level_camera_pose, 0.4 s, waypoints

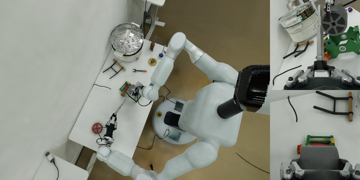R -20 1148 273, -42 86 28, 62 5 78, 78. L -173 1173 66, 17 39 91, 83 44 -35, 28. Camera 1336, 0 97 23, 100 0 0
R495787318458586528562505578078 L457793267517539591583544465028

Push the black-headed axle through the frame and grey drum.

R495790319462586532563499578037 L457793266517540590583544465000
